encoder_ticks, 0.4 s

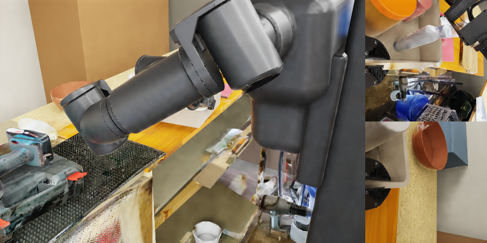R joints -12 -61 19 -107 -72 26 -17, 583 -333 332, 85 16 -50, 14 -99 -8, 9. L joints -60 21 -83 -120 66 46 18, 282 -226 335, 15 -80 -58, -99 -15 -5, 7. Camera -201 722 804, 47 -76 -45, -85 -52 0
1907,1358,2267,834,1224,2344,1851,9,1363,2283,1099,681,2800,2571,2253,7

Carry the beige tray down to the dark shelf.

1993,1331,2229,770,1189,2306,1768,0,1346,2324,1077,645,2774,2558,2193,0
